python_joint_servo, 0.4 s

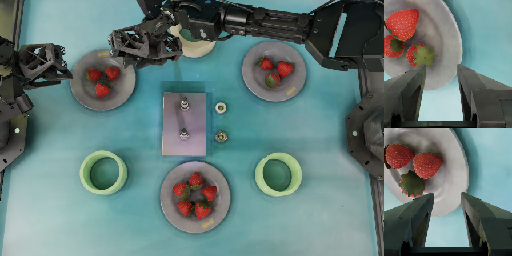R joints -20 40 -22 22 48 46, 153 123 67, -12 48 -87, 17 -85 -50, 25. L joints 46 -32 66 -24 38 141, 116 282 74, 7 -40 -91, -19 89 -41, 28. Camera -161 -4 793, 22 -1 -97, 1 -100 1
right.servo_j([-0.352, 0.692, -0.380, 0.384, 0.843, 0.809])
right.gripper.move(0.025)
left.servo_j([0.807, -0.556, 1.151, -0.423, 0.655, 2.461])
left.gripper.move(0.028)

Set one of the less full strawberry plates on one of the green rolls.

right.servo_j([-0.352, 0.692, -0.381, 0.384, 0.844, 0.810])
left.servo_j([0.809, -0.557, 1.152, -0.424, 0.657, 2.461])
left.gripper.move(0.027)
